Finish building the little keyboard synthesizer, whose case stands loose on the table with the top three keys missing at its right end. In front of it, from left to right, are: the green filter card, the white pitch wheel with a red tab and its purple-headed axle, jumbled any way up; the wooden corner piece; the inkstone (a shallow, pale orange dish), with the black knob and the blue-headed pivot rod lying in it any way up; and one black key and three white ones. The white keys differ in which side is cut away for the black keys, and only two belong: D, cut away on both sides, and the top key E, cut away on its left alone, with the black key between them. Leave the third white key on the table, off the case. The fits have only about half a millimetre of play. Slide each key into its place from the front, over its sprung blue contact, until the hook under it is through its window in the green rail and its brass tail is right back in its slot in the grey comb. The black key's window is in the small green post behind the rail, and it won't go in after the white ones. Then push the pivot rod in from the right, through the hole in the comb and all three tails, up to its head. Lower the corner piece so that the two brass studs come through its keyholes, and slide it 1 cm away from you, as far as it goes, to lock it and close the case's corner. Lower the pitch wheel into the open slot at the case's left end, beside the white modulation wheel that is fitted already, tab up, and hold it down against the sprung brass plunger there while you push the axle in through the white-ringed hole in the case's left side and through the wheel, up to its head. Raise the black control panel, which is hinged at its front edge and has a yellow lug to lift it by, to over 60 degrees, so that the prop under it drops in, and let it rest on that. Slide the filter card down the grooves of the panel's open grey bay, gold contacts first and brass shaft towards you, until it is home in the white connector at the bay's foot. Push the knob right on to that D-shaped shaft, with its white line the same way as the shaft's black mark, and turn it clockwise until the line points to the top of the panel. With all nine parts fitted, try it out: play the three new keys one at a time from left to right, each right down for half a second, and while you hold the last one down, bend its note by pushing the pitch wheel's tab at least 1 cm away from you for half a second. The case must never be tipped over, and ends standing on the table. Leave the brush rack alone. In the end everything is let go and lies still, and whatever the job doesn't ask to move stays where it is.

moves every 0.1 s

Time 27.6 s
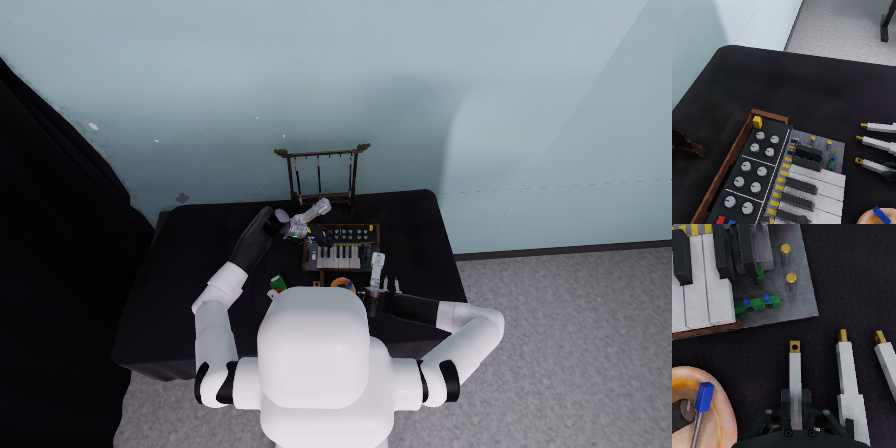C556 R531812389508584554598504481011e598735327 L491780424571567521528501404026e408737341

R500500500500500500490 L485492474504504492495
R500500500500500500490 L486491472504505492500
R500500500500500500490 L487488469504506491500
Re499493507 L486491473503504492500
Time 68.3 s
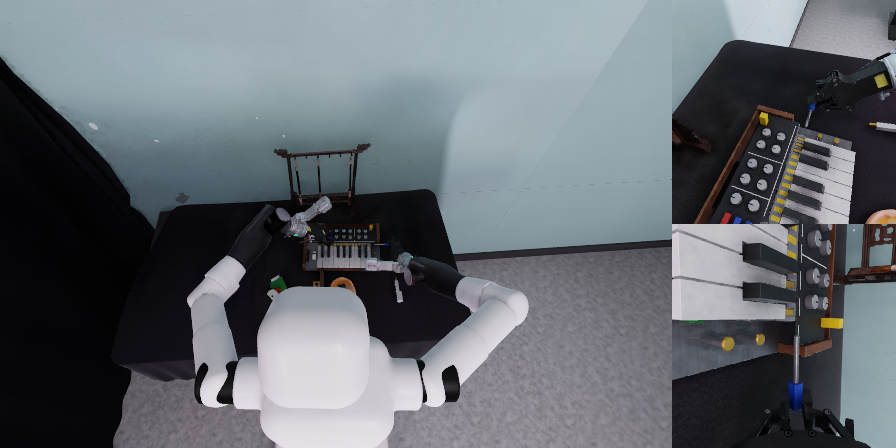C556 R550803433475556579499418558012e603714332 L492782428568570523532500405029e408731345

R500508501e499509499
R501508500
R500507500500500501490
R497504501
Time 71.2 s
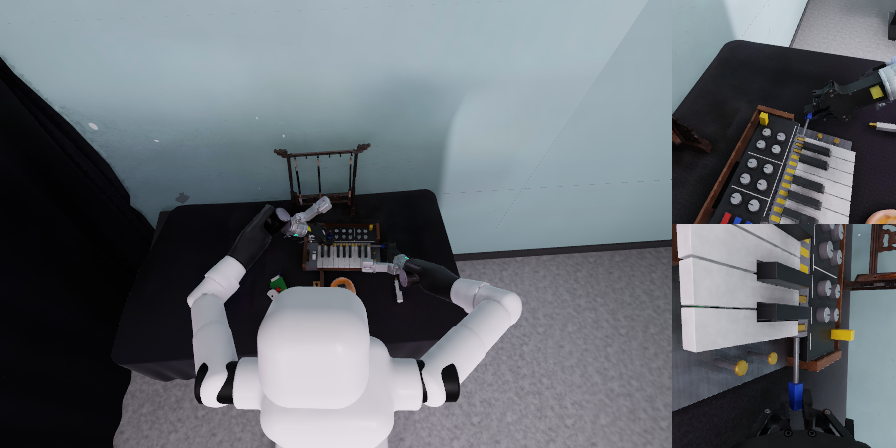C556 R546806434475556579500418558012e601718334 L492782428568570523532500405029e408731345

R493499501
R493499501
R496499500
R497499500
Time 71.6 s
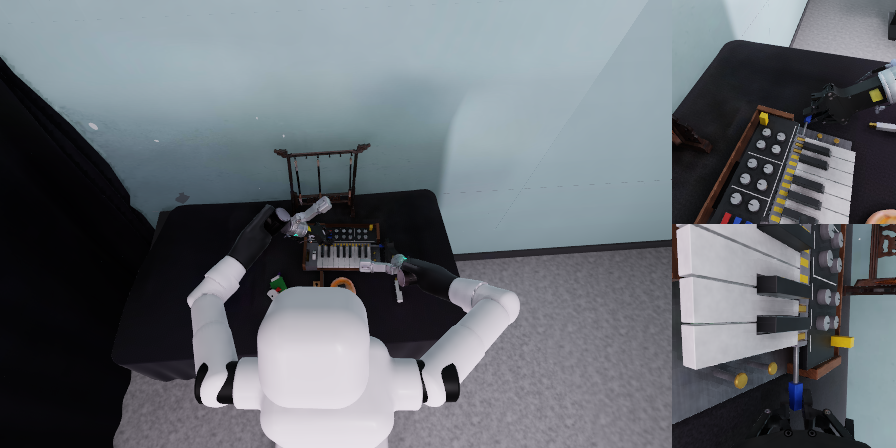C556 R544806434475556579500418558012e600718334 L492782428568570523532500405029e408731345

hold
hold
R496499501
R493499501
R494499500501500501514
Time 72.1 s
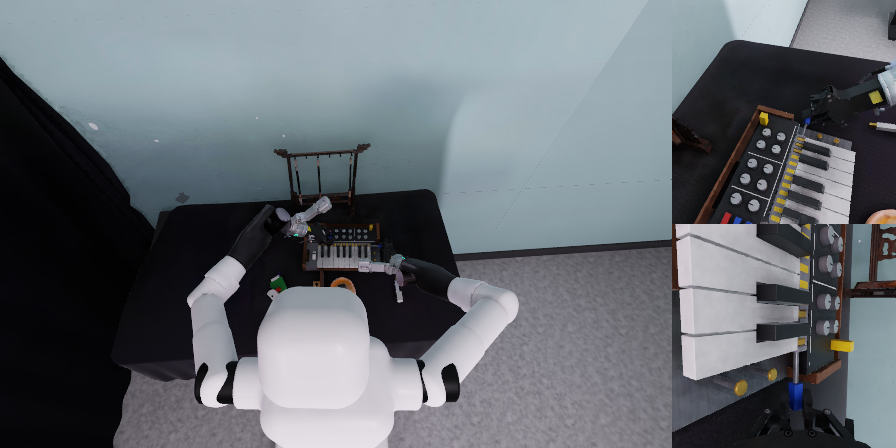C556 R543806434475556579500418558013e599718335 L492782428568570523532500405029e408731345

R497499500501500501506
hold
hold
hold
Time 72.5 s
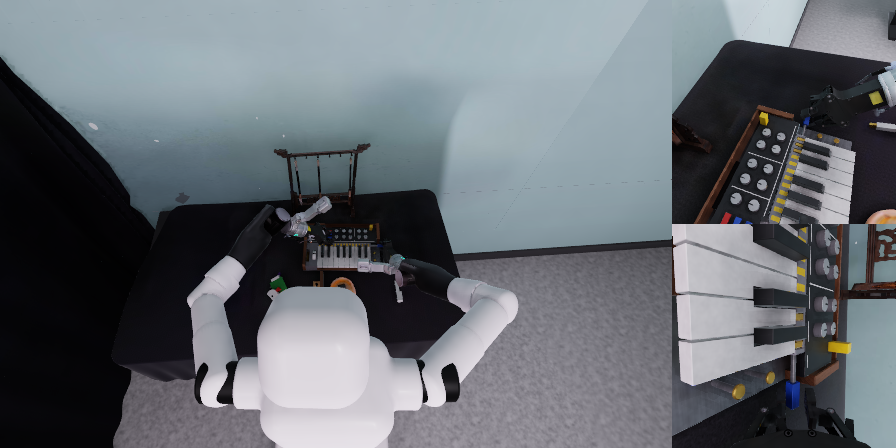C556 R543806434474555580501418557018e599719335 L492782428568570523532500405029e408731345

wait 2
R512501501500505497500
R521502502500509494500
R516501501500506496500
R505500500
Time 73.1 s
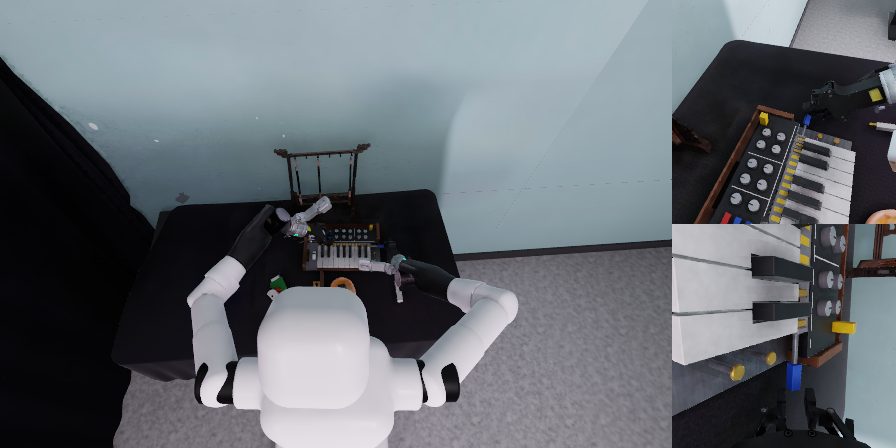C556 R548807434483556581501418557018e599719335 L492782428568570523532500405029e408731345

R503499500
R502499500500500500487
R502499501500500500487
R501500501500500500494
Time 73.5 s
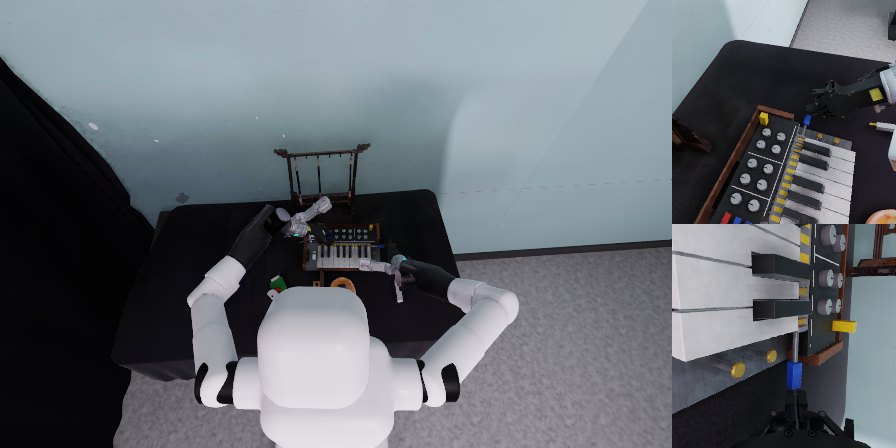C556 R548807434483556581501418557002e600719335 L492782428568570523532500405029e408731345

hold
hold
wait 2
R496500500
R491500500
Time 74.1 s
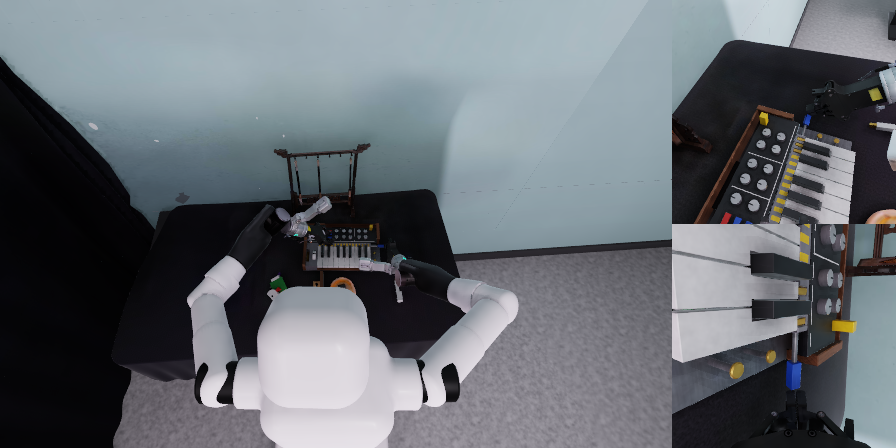C556 R548807434484556581501418557002e600719335 L492782428568570523532500405029e408731345

R489500500
R488500499
R489500499
R490500499
